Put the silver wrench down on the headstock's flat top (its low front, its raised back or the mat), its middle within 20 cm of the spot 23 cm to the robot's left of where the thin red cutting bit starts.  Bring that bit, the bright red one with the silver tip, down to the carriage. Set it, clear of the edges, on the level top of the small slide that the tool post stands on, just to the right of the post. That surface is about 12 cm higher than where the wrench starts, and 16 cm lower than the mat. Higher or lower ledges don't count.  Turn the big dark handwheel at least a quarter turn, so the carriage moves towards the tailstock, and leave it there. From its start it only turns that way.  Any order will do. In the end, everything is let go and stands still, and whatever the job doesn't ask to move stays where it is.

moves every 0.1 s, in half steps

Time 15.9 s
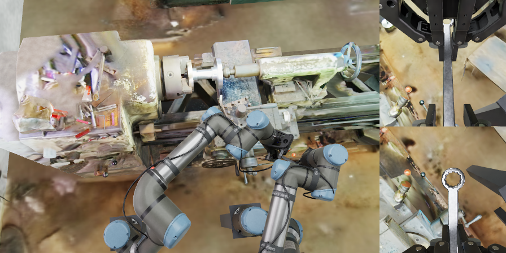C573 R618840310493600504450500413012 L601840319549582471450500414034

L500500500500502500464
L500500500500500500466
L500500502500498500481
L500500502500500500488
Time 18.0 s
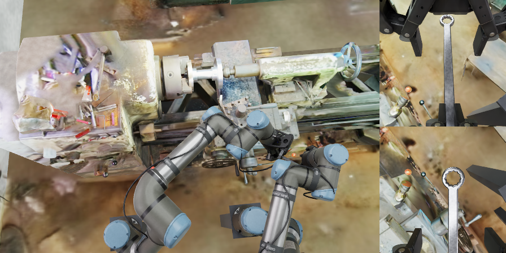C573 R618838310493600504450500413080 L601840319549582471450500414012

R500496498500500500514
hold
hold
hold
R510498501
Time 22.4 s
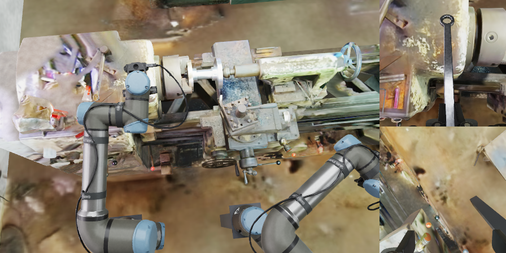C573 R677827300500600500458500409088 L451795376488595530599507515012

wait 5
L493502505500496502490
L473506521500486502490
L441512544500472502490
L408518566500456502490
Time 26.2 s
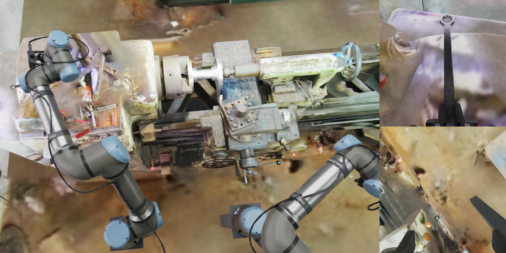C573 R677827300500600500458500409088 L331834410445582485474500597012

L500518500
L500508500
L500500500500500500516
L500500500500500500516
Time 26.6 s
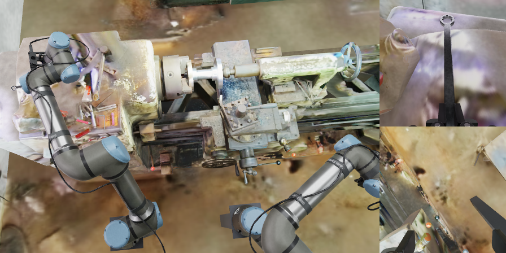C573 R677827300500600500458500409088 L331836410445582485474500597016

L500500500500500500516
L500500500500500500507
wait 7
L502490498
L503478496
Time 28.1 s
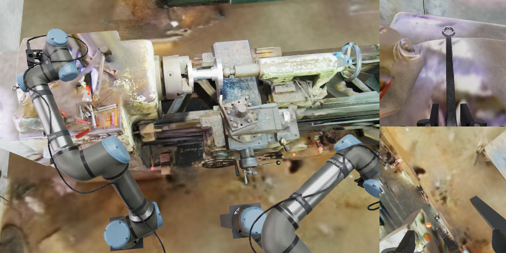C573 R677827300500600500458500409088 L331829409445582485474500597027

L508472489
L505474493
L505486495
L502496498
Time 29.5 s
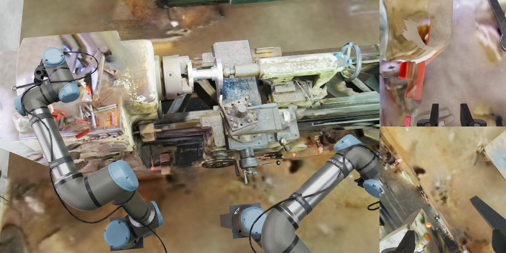C573 R677827300500600500458500409088 L362827386477597495511507599027

L549506466502516484500
L511502493
hold
hold
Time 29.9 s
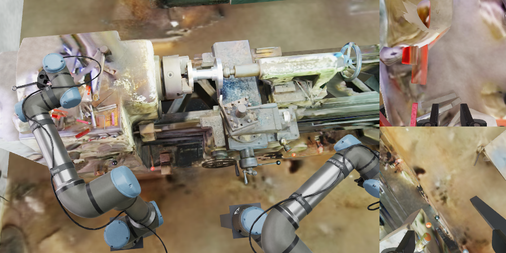C573 R677827300500600500458500409088 L366827384481598497515506599027

hold
L506506487501502496500
L526518455500506488500
L552532418501512478500
L571542397502516472500
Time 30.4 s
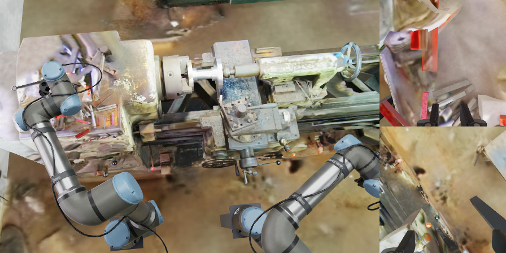C573 R677827300500600500458500409088 L372832374489599498521504598027

L572544401504518472500
L554532429503512480500
L527516467503506492500
L507504493
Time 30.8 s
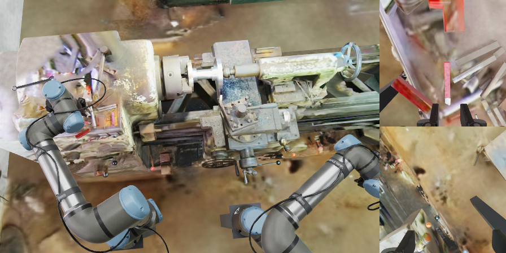C573 R677827300500600500458500409088 L380837363500600500527500596027

hold
hold
hold
L500510500498500500495
L500522500498500500495
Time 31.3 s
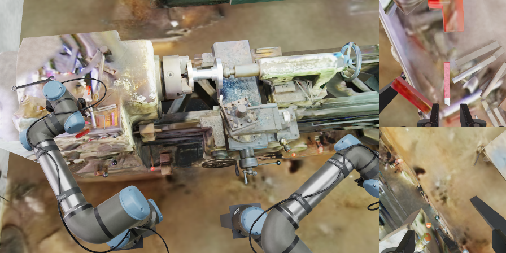C573 R677827300500600500458500409088 L380837363500600500527500596025

L500534500500498500495
L498536500
L498528500
L498524502
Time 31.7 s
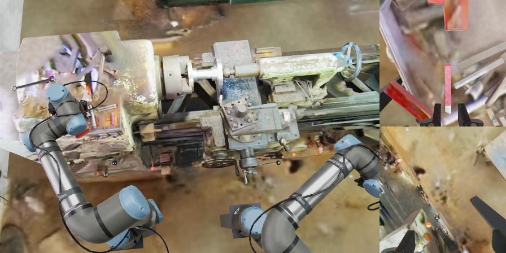C573 R677827300500600500458500409088 L380843363499600500527500596022

L500528500
L500528500
L500528500
L500528502
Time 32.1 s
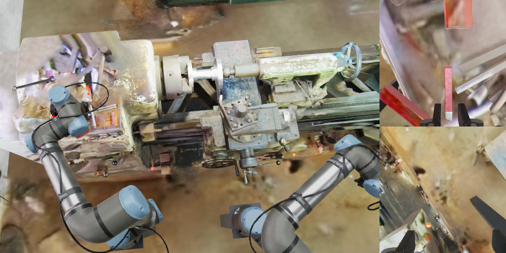C573 R677827300500600500458500409088 L380847363499600500527500596022

L500530502
L500528500
L500518500
L500510500
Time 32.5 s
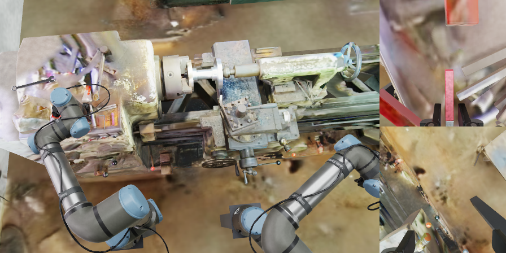C573 R677827300500600500458500409088 L380851363499600500527500596022

hold
hold
L500502502500500498477
L500502502500500498477
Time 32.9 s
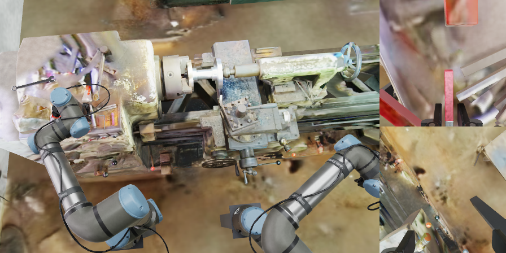C573 R677827300500600500458500409088 L380851363500600500527500596015

L500500500498500498479
L500496498500500500491
L500498498500500500491
L500496498500500500491
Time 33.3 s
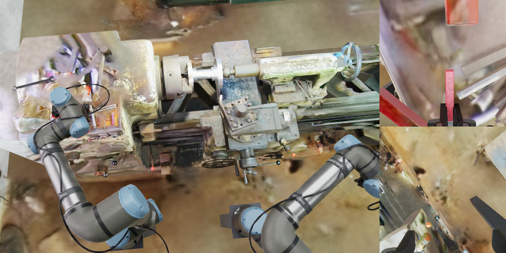C573 R677827300500600500458500409088 L380851363500600500527500596009

hold
hold
hold
hold
L498488498
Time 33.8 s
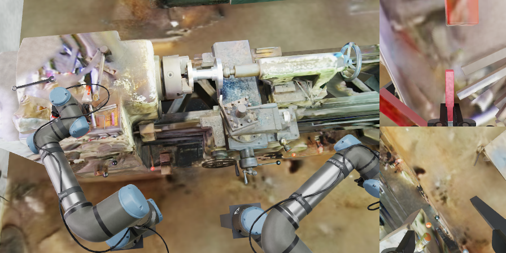C573 R677827300500600500458500409088 L380851363500600500527500596009

L499476496
L499466496
L498470498
L498472498
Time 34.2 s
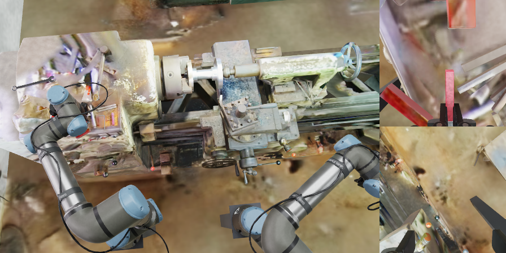C573 R677827300500600500458500409088 L380846362500600500527500596009

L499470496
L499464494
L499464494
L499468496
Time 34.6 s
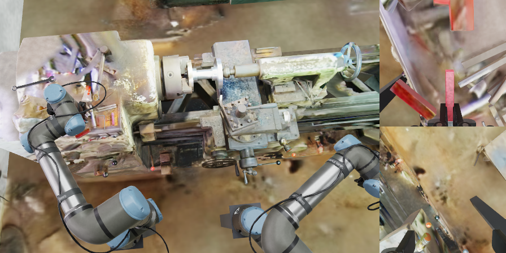C573 R677827300500600500458500409088 L380841361500600500527500596005

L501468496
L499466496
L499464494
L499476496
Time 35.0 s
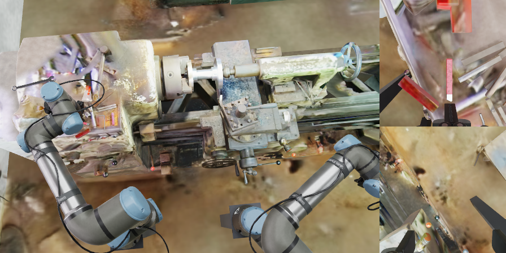C573 R677827300500600500458500409088 L380835361500600500527500596000

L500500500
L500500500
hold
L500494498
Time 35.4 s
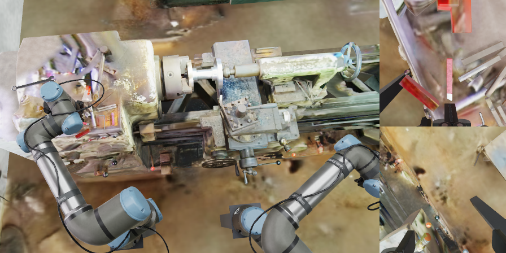C573 R677827300500600500458500409088 L380835361500600500527500596000

hold
hold
L500510502500500500523
L499524504500500500523
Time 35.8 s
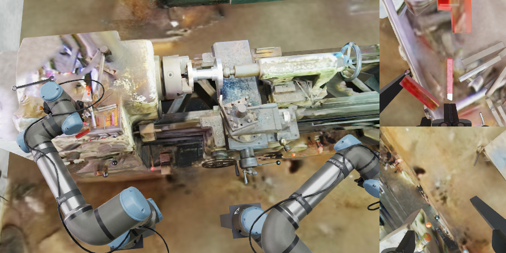C573 R677827300500600500458500409088 L379835361500600500527500596007

L499534506500500500521
L499534504500500500509
L499526504
L500524502
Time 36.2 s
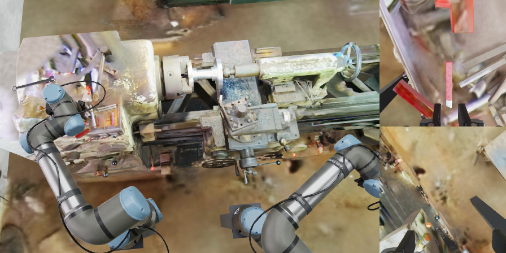C573 R677827300500600500458500409088 L379840361500600500527500596022

L500524502
L500526502
L500520502
L500518502
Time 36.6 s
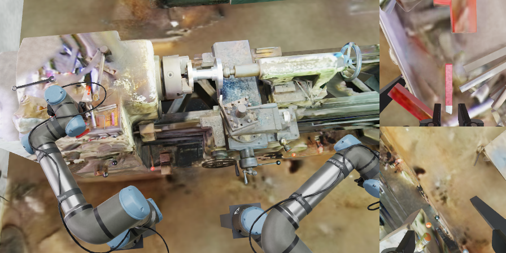C573 R677827300500600500458500409088 L379844361500600500527500596022

L502516500
L502518500
L502516500
L500512502
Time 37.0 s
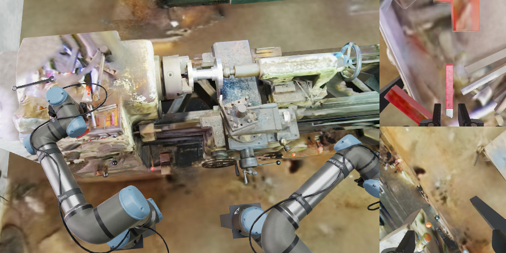C573 R677827300500600500458500409088 L379846361500600500527500596022

L500510502
L500512502
L500514500
L500512500
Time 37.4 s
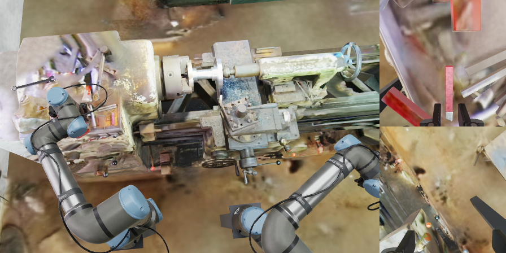C573 R677827300500600500458500409088 L379848362500600500527500596022

L500510500
L500510500
L500510500
L500508500
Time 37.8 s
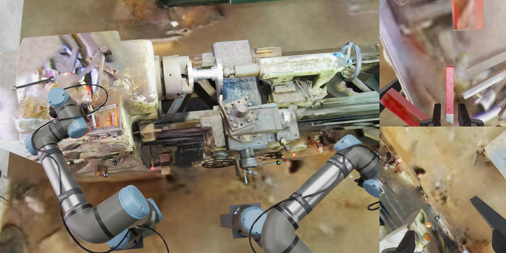C573 R677827300500600500458500409088 L379849361500600500527500596022

L500508502
L500508502
L500510502
L500508500
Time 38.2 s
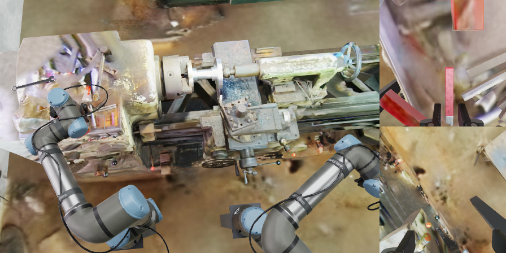C573 R677827300500600500458500409088 L379850362500600500527500596022

L502510500
L502508500
L500508500
L500508500
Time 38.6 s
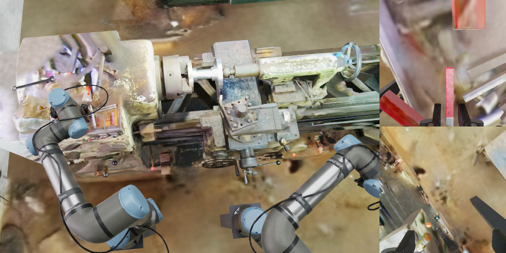C573 R677827300500600500458500409088 L379851361500600500527500596022

L500510500
L500508502
L500506502
hold
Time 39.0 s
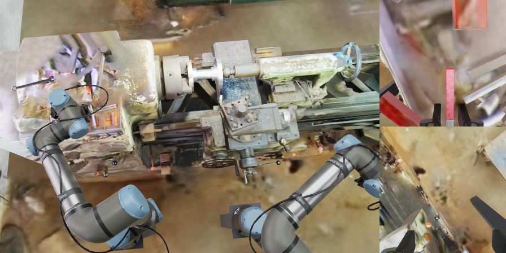C573 R677827300500600500458500409088 L379851362500600500527500596022

hold
L500502500500500500477
L500502500500500500477
L500504500500500500479
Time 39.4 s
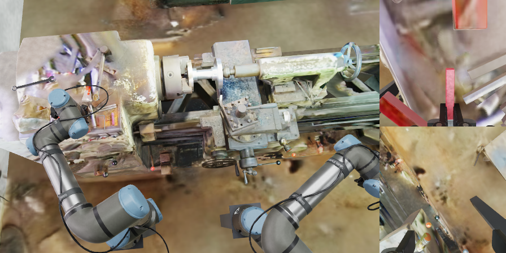C573 R677827300500600500458500409088 L379851362500600500527500596009

L502504500500500500490
L502504500500500500491
L502504500500500500491
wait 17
L500492498
L500480498
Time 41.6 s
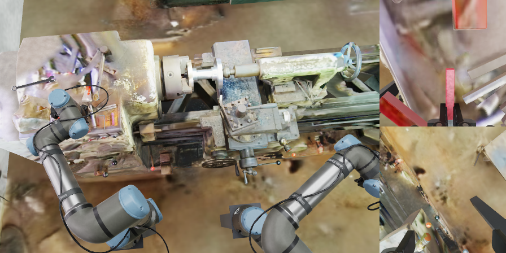C573 R677827300500600500458500409088 L379851361500600500527500596009

L500478498
L500476498
L500474498
L498476498
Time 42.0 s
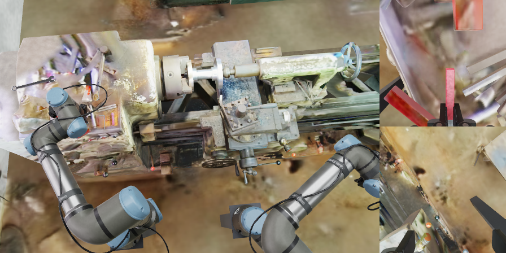C573 R677827300500600500458500409088 L379846361500600500527500596009

L498476498
L499474496
L499464496
L498476498
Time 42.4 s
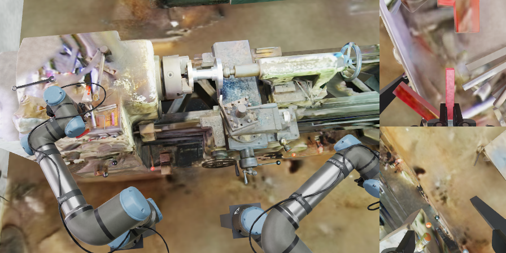C573 R677827300500600500458500409088 L379842360500600500527500596009

L499478496
L499476496
L499468494
L498478498
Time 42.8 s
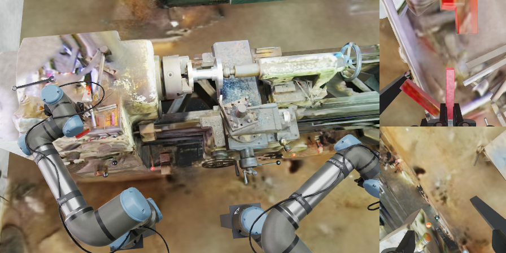C573 R677827300500600500458500409088 L379837359500600500527500596009

L500490498
hold
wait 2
L534502470494512501491
L605510399479538507491
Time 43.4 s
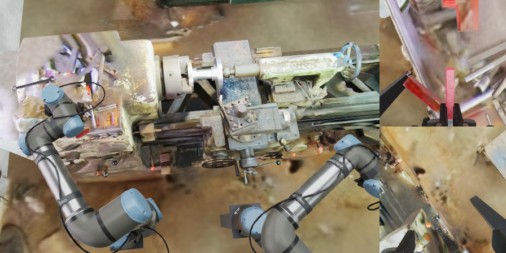C573 R677827300500600500458500409088 L382837356499600498531502595009

L659518330468564512491
L640520336470560512491
L569510409485534506491
L517504476495508503491
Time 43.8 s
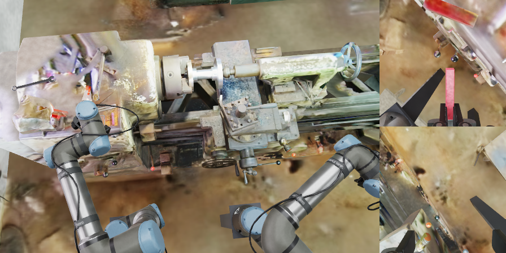C573 R677827300500600500458500409088 L402839333491598484557518580009

hold
hold
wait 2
L503500506500504500491
L517498521500514500491
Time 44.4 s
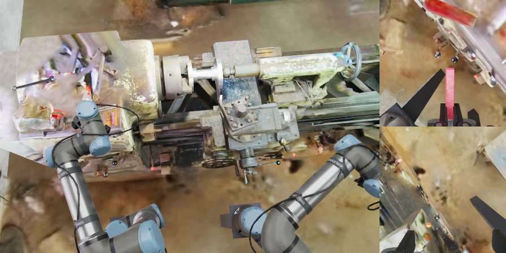C573 R677827300500600500458500409088 L403839334490598485557518580009

L538494544500526500491
L565490570500540500491
L593488589500552500491
L625488602502566500491
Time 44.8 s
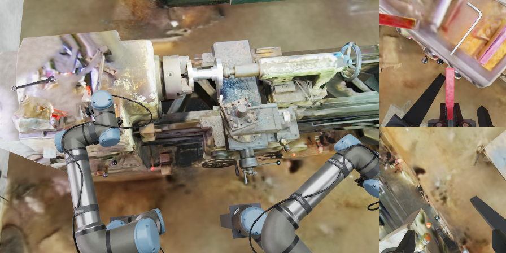C573 R677827300500600500458500409088 L416838346487598488576518562009

L659492609502574500491
L695496608502582502491
L731502598502588502491
L764506579502594502491
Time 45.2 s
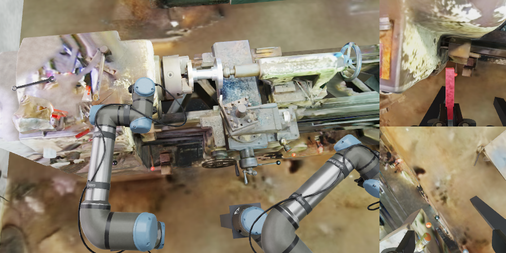C573 R677827300500600500458500409088 L452837365482598497597519516009

L792514552502596502491
L814522519500596502491
L706516502500562502491
L711520479500560502491
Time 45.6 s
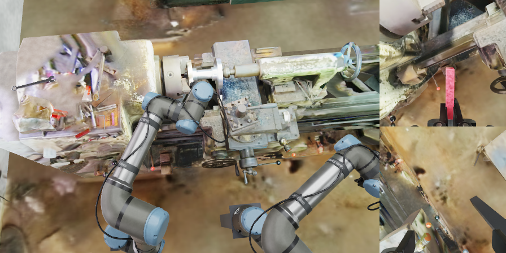C573 R677827300500600500458500409088 L499840369482598507592520466009

L737526452502568502491
L714522453502560502491
L701526431502558502491
L711530406502560502491
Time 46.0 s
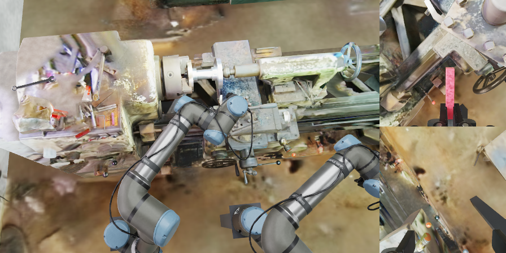C573 R677827300500600500458500409088 L537845359484598515573521435009

L692528413502554500491
L667528404502548502491
L663530389502550502491
L705538348502562502491
